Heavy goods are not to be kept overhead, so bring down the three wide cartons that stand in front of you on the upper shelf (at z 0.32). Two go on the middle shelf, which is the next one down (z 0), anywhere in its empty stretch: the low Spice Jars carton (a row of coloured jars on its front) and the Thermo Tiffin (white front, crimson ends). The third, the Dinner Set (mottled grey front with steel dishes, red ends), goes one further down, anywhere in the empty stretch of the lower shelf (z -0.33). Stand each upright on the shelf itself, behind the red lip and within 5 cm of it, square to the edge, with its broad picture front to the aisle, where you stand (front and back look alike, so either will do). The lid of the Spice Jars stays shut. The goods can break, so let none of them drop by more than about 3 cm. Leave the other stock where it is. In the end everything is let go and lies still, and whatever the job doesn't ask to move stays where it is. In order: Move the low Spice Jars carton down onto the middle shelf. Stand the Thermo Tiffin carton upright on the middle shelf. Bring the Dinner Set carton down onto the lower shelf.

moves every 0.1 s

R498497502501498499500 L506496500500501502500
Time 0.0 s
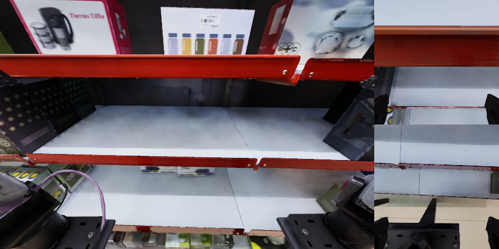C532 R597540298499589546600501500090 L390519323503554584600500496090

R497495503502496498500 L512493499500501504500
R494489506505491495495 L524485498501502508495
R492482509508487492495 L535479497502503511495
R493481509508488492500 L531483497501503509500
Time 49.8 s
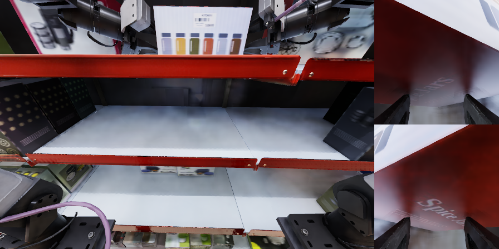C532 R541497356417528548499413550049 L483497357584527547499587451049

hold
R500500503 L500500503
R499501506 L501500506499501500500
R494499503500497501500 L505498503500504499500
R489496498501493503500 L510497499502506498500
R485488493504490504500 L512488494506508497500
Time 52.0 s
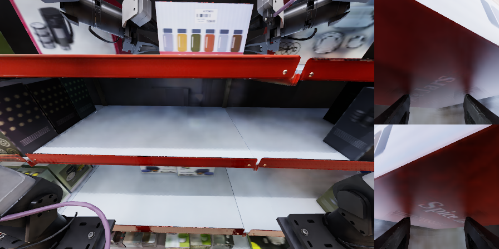C532 R542495358419530549500415552049 L484495359584529545499585448049

R478460480513483507500 L517459482515513494500
R478462479514483507500 L517462482515513494500
R478464479513483507500 L517464482515513494500
R478465479513483507500 L517465483515513494500
R478466480513483507500 L517466483515513494500
R478467479514483507500 L517467482516513494500
R478469479515483507500 L517468482517513494500
R478475480515483507500 L517474483516513494500
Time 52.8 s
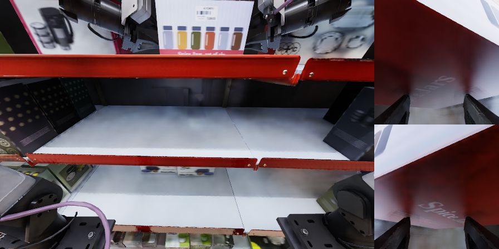C532 R542494358419530549500415552049 L484494359584529545499585448049

R478480480514484507500 L516480483516512494500
R480484481511485506500 L515485484513511495500
R481481481509486506500 L514482484512510496500
R481483482506486505500 L513484485509510497500
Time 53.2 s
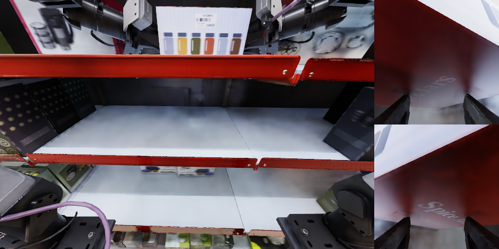C532 R542497358419530550500414552049 L484497359584528545499586448049

R482486483505487505500 L513487486507509497500
R482489483504488505500 L512489486506508498500
R483491484503488504500 L511492487504508498500
R483492484502489504500 L511493487504508498500
R486491486502490504500 L509492489504506499500
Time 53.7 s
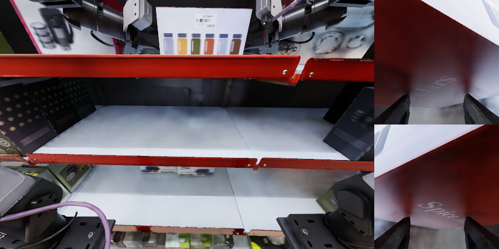C532 R542497358419530550500414552049 L484497359584528545499585448049

R488491488502492503500 L506492491504504499500
R488491488502492503500 L506492491504504499500
R488491488502492503500 L506492490504504499500
R488491488502492503500 L506492490504504499500
R488491488502492503500 L506492490504504499500
R488491488502492503500 L506492490504504499500
R488491488502492503500 L506492490504504499500
R488491488502492503500 L506492490504504499500
R488491488502492503500 L506492491504504499500
R488491488502492503500 L506492491504504499500
R488491488502492503500 L506492490504504499500
R488491488502492503500 L506492490504504499500
R488491488502492503500 L506492490504504499500
R488491488502492503500 L506492490504504499500
R488491488502492503500 L506492490504504499500
R491492491502493503500 L503493493504503500500
R494493494502494502500 L501494495504502500500
R498495497502495502500 L497495498504500501500
R501496499502496501500 L494497500504499501500
R502496500502496501500 L493497501504498501500
R504497502502497501500 L492498502504497502500
R506497504502498501500 L490498503504496502500
R507498506 L488499505504495502500
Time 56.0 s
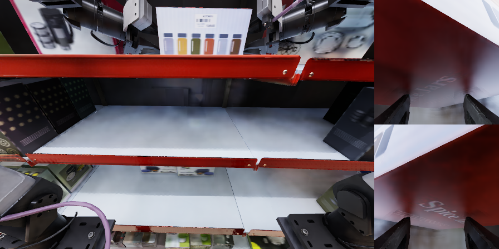C532 R542497358418530548499414552049 L484497359584528545499585448049

R506496505 L490498504504496502500
R505495504 L491496502504496502500
R504494504503501499500 L492495502504496502500
R503493503503501499500 L493494501504496502500
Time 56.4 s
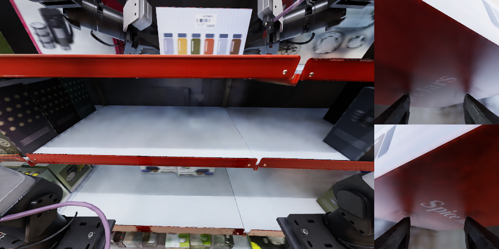C532 R542497358417530547499415552049 L484497359584528545499585448049

R503493503503501499500 L493494501504496502500
R503493504503501499500 L493494501504496502500
R503493504504501499500 L493494501504496502500
R503493504504501499500 L493494501504496502500
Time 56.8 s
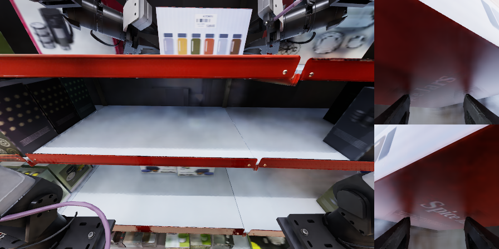C532 R542497358417530547499415553049 L484497359584529545499585448049

R503493505504501499500 L493495502504496502500
R503493505504501499500 L493495503504496502500
R503494505504501499500 L493497504503496502500
R503497504 L494499505502496501500
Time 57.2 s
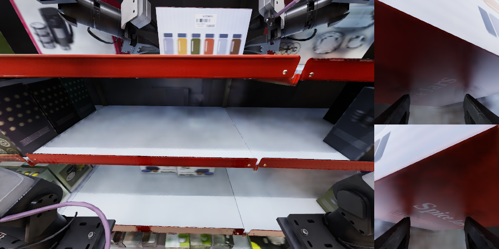C532 R542495358417530548499414551049 L483496358583528547499587450049

R503500504 L496500504
R503501504 L498500503
R503500504 L499499502
R503500503
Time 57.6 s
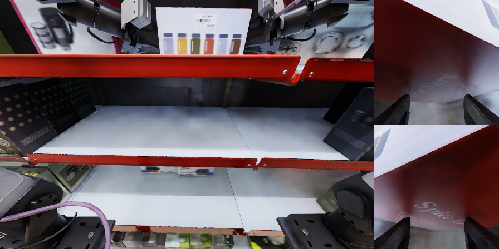C532 R542496358417530548498414550049 L483496359582529549499587451049

R502500502
R501499501
hold
hold
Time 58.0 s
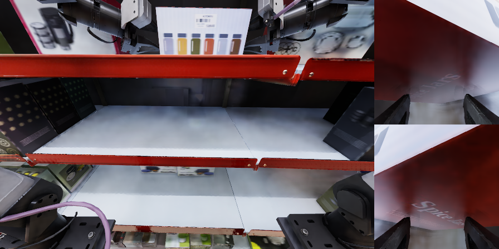C532 R542495358417529548498413550049 L483496359582528549499587451049

hold
hold
hold
R497502500 L505503501499501500500
R492503500499499501500 L510504501499502500500
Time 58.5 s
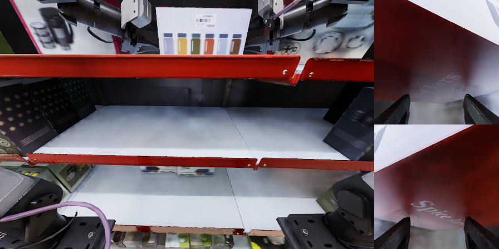C532 R542495359418529549498413549049 L483495359582528549499588452049

R487501494500495502500 L516502496500507499500
R481499488500490504500 L520500492501511498500
R476490481502486505500 L522491487503514496500
R471481475505482506500 L527481481506518495500
